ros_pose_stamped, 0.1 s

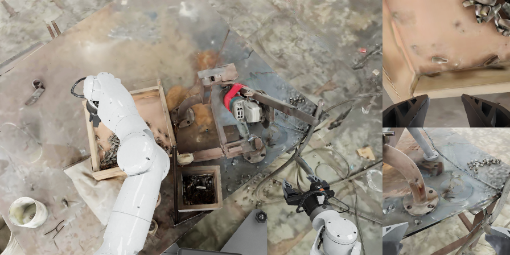R 350 -297 166, 77 25 -59, 28 -96 -4, 79. L 534 440 104, 4 35 -93, -99 -13 -9, 31. Camera 64 46 1267, 37 2 -93, 11 -99 2
right_pose: {position: {x: 0.3501, y: -0.2965, z: 0.1662}, orientation: {x: -0.883, y: -0.118, z: -0.447, w: 0.079}}
right_gripper: {position: 0.0788}
left_pose: {position: {x: 0.5343, y: 0.4397, z: 0.1037}, orientation: {x: -0.745, y: 0.642, z: 0.102, w: 0.149}}
left_gripper: {position: 0.0312}

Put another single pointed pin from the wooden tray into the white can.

left_pose: {position: {x: 0.5462, y: 0.4165, z: 0.0943}, orientation: {x: -0.724, y: 0.665, z: 0.097, w: 0.152}}
left_gripper: {position: 0.0317}
